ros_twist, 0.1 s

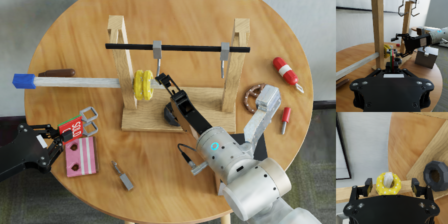R 575 28 100, 79 52 -32, -23 -23 -94, 69. L 479 200 140, 57 -80 -17, -81 -58 4, 6. Camera 150 3 877, 45 3 -89, 2 -100 -2

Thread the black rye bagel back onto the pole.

right_twist: {linear: {x: -0.054, y: -0.053, z: -0.029}, angular: {x: -1.74, y: -0.51, z: 0.05}}
right_gripper: {position: 0.070}
left_twist: {linear: {x: 0.000, y: 0.000, z: 0.000}, angular: {x: 0.00, y: 0.00, z: 0.00}}
left_gripper: {position: 0.000}
